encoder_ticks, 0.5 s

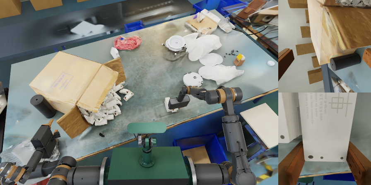R joints 52 95 90 72 4 37 -9, 510 -250 59, 7 1 -100, 19 -98 0, 36. L joints -87 -11 -26 -144 76 -97 -134, 250 497 368, 94 0 -35, -35 1 -94, 72. Camera -121 19 1216, 57 1 -82, -1 -100 -2
2639,3132,3073,2864,2094,2471,1942,36,1053,1922,1751,409,2912,941,528,72

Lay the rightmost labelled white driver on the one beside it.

2632,3134,3073,2868,2096,2456,1944,26,1053,1922,1751,409,2912,941,528,72
